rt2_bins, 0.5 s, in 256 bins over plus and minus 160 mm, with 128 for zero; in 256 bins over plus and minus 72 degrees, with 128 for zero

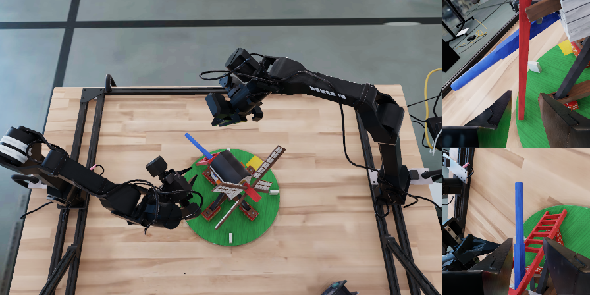R 154 33 190, -22 65 -73, 31 -67 -68, 24. L 35 112 119, 72 -58 -38, -70 -57 -43, 22. Camera -297 26 1022, 41 0 -91, -1 -100 -1

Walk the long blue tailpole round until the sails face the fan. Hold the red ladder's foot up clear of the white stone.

0 128 129 128 129 128 128 175 128 128 128 128 128 128 185
